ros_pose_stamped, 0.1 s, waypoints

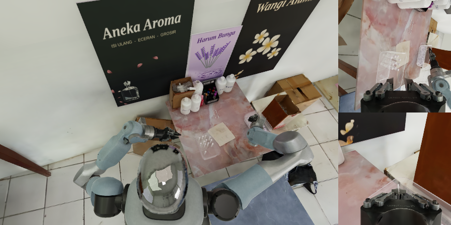R 616 -583 56, 78 -31 -54, -37 -93 0, 3. L 373 -49 197, 19 -78 -60, 35 -52 78, 24. Camera -84 -29 1249, 50 3 -86, 5 -100 -1
right_pose: {position: {x: 0.6159, y: -0.5829, z: 0.0559}, orientation: {x: 0.862, y: -0.168, z: 0.470, w: 0.090}}
right_gripper: {position: 0.0026}
left_pose: {position: {x: 0.3731, y: -0.0490, z: 0.1967}, orientation: {x: 0.871, y: 0.201, z: 0.004, w: 0.448}}
left_gripper: {position: 0.0241}

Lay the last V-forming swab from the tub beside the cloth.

right_pose: {position: {x: 0.6188, y: -0.5830, z: 0.0620}, orientation: {x: 0.855, y: -0.167, z: 0.482, w: 0.094}}
right_gripper: {position: 0.0000}
left_pose: {position: {x: 0.3733, y: -0.0487, z: 0.1966}, orientation: {x: 0.871, y: 0.201, z: 0.007, w: 0.448}}
left_gripper: {position: 0.0243}
